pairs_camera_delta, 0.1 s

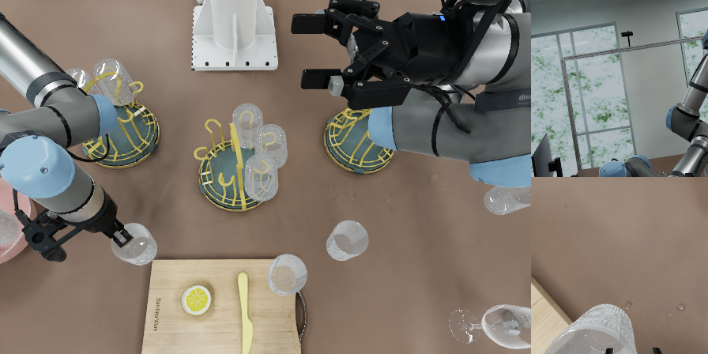R -309 118 724, -2 44 90, -74 -60 29, 37. L 32 -136 363, -100 3 -8, -7 -84 53, 88. Camera 815, 7 -41 -91

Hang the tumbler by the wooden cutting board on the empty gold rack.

R: position x=+1 y=+1 z=+6 rotation rx=+0.1 ry=-0.2 rz=-0.4 grip=-37 | L: position x=+0 y=+0 z=+0 grip=-1
